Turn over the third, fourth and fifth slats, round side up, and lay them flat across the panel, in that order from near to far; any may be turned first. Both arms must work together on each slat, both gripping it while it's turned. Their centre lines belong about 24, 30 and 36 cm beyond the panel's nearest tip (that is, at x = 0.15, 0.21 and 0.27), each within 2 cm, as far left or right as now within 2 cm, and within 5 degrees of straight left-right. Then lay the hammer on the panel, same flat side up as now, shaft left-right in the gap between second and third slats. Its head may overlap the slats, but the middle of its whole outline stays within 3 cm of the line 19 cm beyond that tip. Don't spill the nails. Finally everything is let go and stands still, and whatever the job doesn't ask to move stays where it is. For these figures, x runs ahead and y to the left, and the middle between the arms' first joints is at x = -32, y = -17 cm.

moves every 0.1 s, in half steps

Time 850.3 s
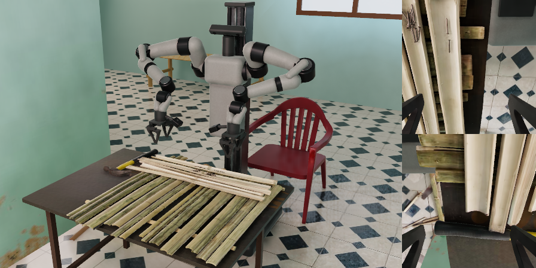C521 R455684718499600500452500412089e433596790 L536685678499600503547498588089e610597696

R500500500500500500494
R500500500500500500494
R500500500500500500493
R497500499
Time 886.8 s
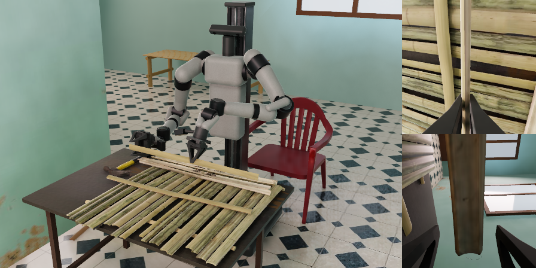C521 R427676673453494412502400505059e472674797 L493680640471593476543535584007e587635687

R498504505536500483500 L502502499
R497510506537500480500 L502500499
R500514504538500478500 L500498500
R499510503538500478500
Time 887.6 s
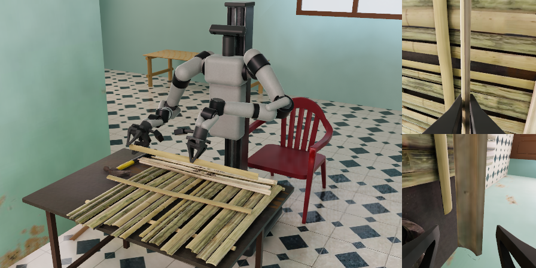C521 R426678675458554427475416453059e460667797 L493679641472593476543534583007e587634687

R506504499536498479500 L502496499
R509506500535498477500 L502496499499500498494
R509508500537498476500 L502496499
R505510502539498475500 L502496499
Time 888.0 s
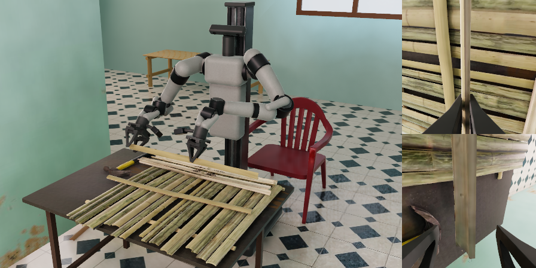C521 R427678675468575443465434433059e451661790 L493679641472593476544534583007e586634687

R505508502537498476494
R505506502536500479494
R509508500532500479488e454442459
R509506500526500482488e453436466
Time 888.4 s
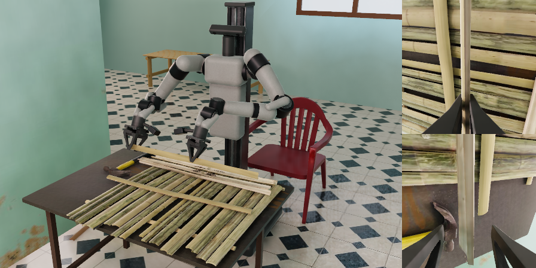C521 R428679675479590462458456421046e444653782 L493679641472593476544534583007e586634686

R501502502519500488488
R497502504513500491488
R506508503509498491488e478462496
R509514504505500493488e476460501
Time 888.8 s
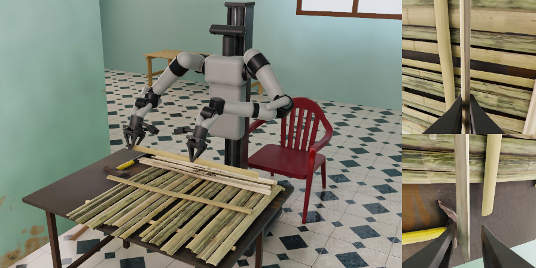C521 R429679674483593469457464417026e440646779 L493678641472593476543534583007e586634686

R501510506503500496488 L500502500
R496502505501502497488
R498516501492500502490 L498510496489500506494
R496524497481500508492e498498526 L495518496479500511494
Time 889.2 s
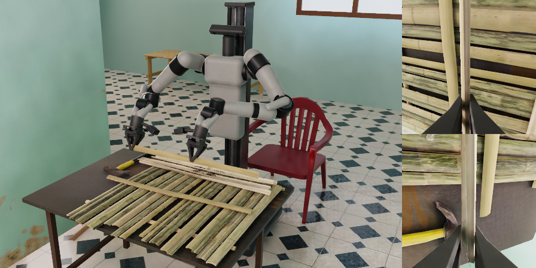C521 R428679673480591463458458419012e439644780 L492678639470591471542540581007e587635687

R494530497481500510493e500502530 L498532496477500512494
R495540503486502507495 L500542500484500508494
R494536497483502507495 L497538495482500509494
R491532496482500509504 L496536493482500509494
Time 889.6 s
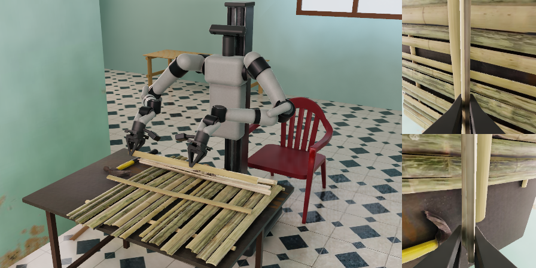C521 R427685672475584452460446426012e440647784 L492684638464584459539554575007e589641691

R491520500490500507500 L497524499489500506494
R490520498492500506500 L496522497491500505494
R489524492488500507500 L494524489486498507494
R489530492486500507500 L493530488484498508494
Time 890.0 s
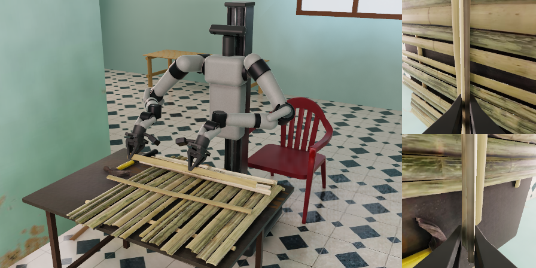C521 R426687671472579446463439430012e442650786 L491687637461579452537560571007e590644693

R493536495486502507500e511514508 L498540492486500507494
R493532495487502509500e510512506 L498536492486500507494
R493534495487500509500 L497534495486498507494
R490528494483500511500 L495532491482498509494
